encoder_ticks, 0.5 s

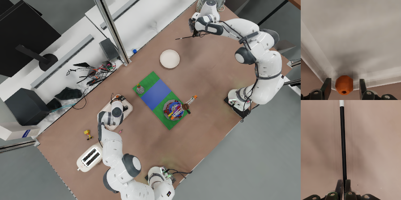R joints 4 46 -20 -82 19 124 -78, 711 -661 64, -2 1 -100, 85 -53 -2, 5. L joints 2 49 -17 -94 51 169 141, 761 320 30, 47 -12 -87, 23 97 -1, 42. Camera 409 205 1181, 10 -9 -99, -68 -74 0
2090,2575,1817,1119,2269,3460,1164,5,2072,2609,1852,983,2628,3971,3649,42

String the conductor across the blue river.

2089,2578,1816,1122,2270,3463,1163,0,2059,2629,1861,1011,2649,3971,3632,43
